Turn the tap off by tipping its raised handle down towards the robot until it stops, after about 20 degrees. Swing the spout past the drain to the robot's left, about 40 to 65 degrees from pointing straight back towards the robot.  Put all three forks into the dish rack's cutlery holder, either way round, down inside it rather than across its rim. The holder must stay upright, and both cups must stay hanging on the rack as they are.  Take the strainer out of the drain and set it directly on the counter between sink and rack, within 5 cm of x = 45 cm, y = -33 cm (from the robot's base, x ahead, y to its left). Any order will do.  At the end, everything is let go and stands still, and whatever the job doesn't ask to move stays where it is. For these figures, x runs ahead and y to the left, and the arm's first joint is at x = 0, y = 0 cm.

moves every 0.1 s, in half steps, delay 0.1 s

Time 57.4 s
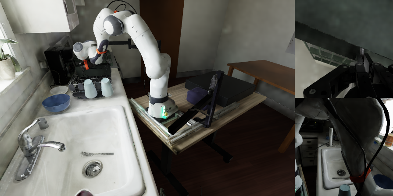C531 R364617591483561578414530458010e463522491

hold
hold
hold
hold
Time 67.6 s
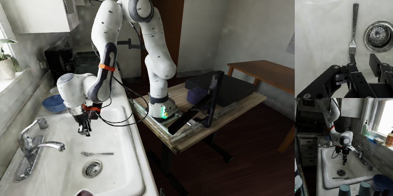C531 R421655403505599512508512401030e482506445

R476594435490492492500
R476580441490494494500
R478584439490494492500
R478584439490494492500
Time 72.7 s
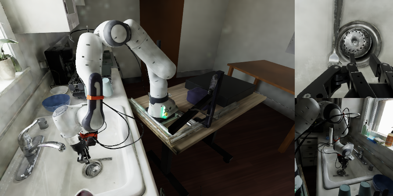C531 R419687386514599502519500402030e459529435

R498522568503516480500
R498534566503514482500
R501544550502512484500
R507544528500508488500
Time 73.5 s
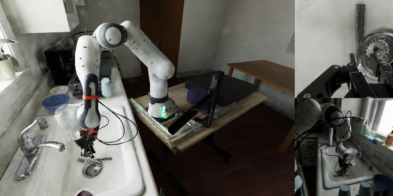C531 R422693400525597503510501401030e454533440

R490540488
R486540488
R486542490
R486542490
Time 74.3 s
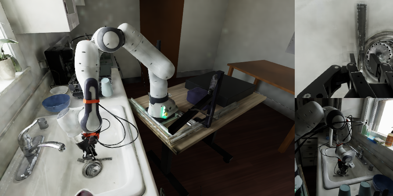C531 R423698399526596503510500400030e452536439

R484524492
R484522492
R486522492
R488522492
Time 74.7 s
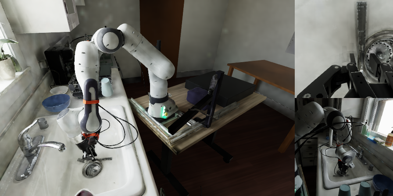C531 R422699399526597503509500400030e452538439

R492518494
R494510498
R496504500
hold
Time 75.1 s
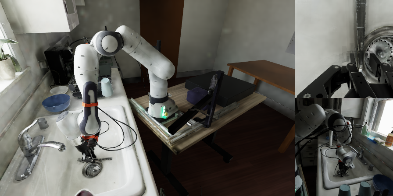C531 R421702398526597502509500400030e451540438

R500494502
R502494502
R502494502
R502494502
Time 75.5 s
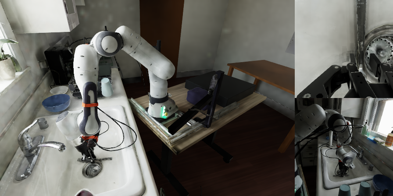C531 R420702398526597503510500401030e451540438

R502494502
R502494502
R502494502
R502494502
R502494502
R502494502
R504496502
R504496504
R506498504
R506498504
R504498502
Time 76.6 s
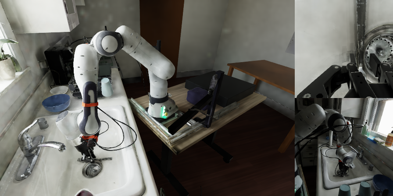C531 R420701398525597503510500401030e451540438

hold
hold
hold
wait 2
R500500500500500500470
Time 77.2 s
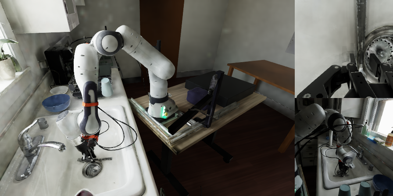C531 R421701398525597503510500400030e451540438

R500500500500500500470
R500500500500500500474
R500500500500500500484
R500500500500500500491
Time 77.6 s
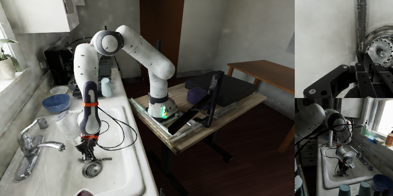C531 R421701398526597503510500400010e451539438

R500500500500500500491
R500500500500500500491
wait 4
R500482500
R500464500
R500434500
R504410500
R506378500
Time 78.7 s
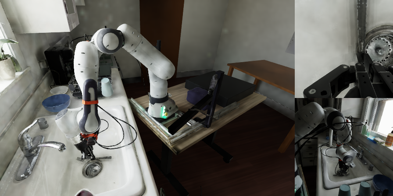C531 R420695398525597503510501401010e454534439

R508356500
R510342502
R512338500
R514384500
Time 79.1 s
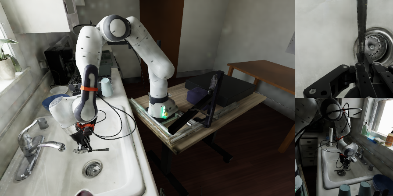C531 R419675398524597504510502401010e461523443

R516432500
R516474498496500496491
R514498494494500494491
R510506492494500494491
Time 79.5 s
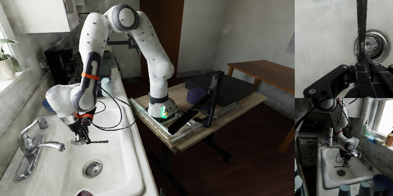C531 R420666400524597505510503401010e468515445

R506504488494500494491
R502502488494498496491
R500502490
R498502492
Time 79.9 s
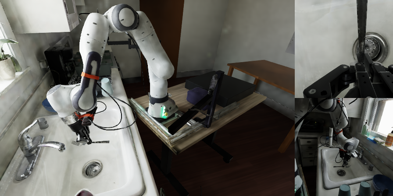C531 R421666399526597503510501400010e468515446

R496504496
R496504496
R496504496
R496502496
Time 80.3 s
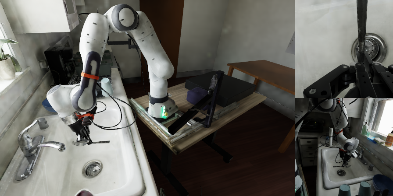C531 R421666399526597503510500401010e468515446

R494502496
R496500498
R496500498
hold
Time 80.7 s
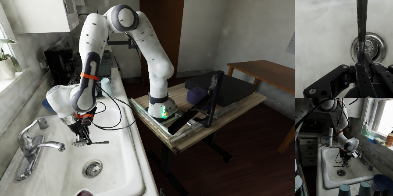C531 R421666398526597502510500401010e467516446

hold
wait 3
R495466524506504506491
R487430548512508512491
R482392575521512517491
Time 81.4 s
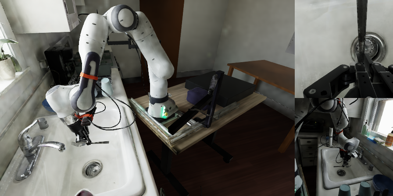C531 R420665399526597503510500400010e470514446

R481364595527514521491
R487350606529514525491
R493348610529514525491
R497354614531514527491
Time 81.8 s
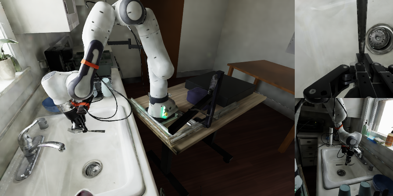C531 R414646411519597512503512401010e480506450

R495362616531516527491
R492374620529516527491
R490382624529516527491
R484394631529516527491
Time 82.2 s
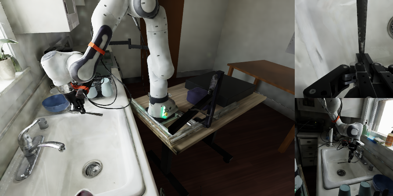C531 R410627427510596525495525403010e494499455

R480400635529516527491
R482420623525514523491
R483434611521512521491
R485446600519510519491
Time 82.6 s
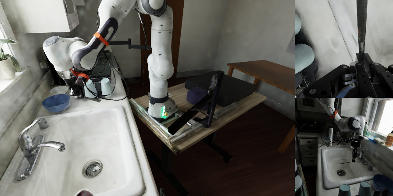C531 R405613445502593536485536408010e502496459

R492464574514508516491
R492464572514508516491
R490462574517508518491
R484456584519508517491
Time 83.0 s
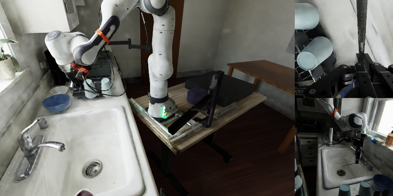C531 R401608456499591542480541411010e505496461

R490464570514506516491
R488464572514508516491
R486462576515508518491
R482458585517508518491
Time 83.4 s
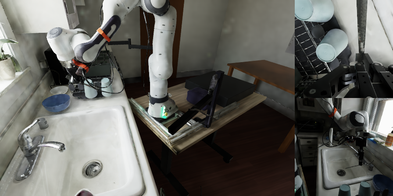C531 R398603467496588548475545415010e507495462

R486464568514506516491
R484466570514506516491
R482466575515506518491
R478464585517508518491
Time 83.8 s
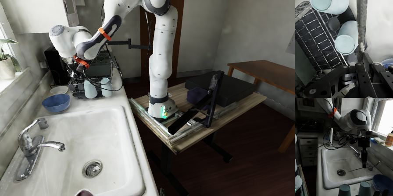C531 R396599478494584554470550419010e508495463

R480470569512506516491
R478472569513506518491
R474472573515506520491
R472472583517506522491
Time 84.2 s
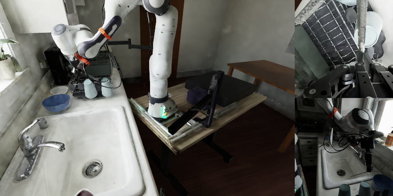C531 R394595490492580560464554424010e508495464

R476478567513504518491
R474482569511502518491
R472484573513502518491
R468484583515504520491
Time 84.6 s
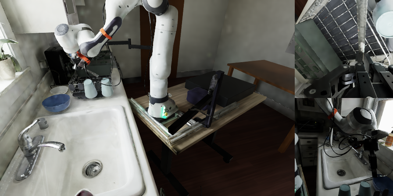C531 R392592502490575565458557429010e508495465

R472490565510504516491
R472496567510504516491
R468498571513502518491
R466498583515504520491
